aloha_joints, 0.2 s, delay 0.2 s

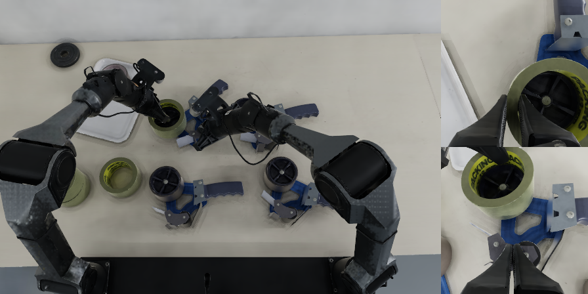R joints 34 116 -72 53 25 -59, 364 37 82, 26 56 -79, 78 -60 -17, 2. L joints -12 115 -79 -17 39 42, 437 169 78, 28 -24 -93, -67 -74 -1, 13. Camera -4 -14 850, 38 1 -93, -2 -100 -1
[-0.216, 2.015, -1.372, -0.293, 0.681, 0.737, 0.13, 0.602, 2.025, -1.263, 0.931, 0.429, -1.027, 0.02]

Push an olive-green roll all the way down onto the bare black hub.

[-0.218, 2.023, -1.374, -0.284, 0.686, 0.732, 0.00, 0.598, 2.035, -1.262, 0.910, 0.446, -1.009, 0.02]
